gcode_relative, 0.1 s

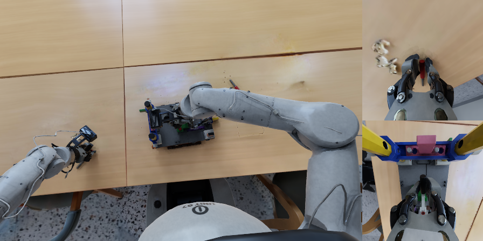R 401 67 141, -4 49 -87, 100 7 -1, 14. L 317 450 15, 18 -18 -97, -70 -72 1, 14. Camera 238 32 909, 20 -2 -98, -9 -100 0

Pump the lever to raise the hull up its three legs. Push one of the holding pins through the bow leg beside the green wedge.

T1 G91 G1 X-0.1 Y0.7 Z-4.9 A-0.2 B0.2 C0.1 S0.0
T2 G91 G1 X0.0 Y0.0 Z0.0 A0.0 B0.0 C0.0 S0.0
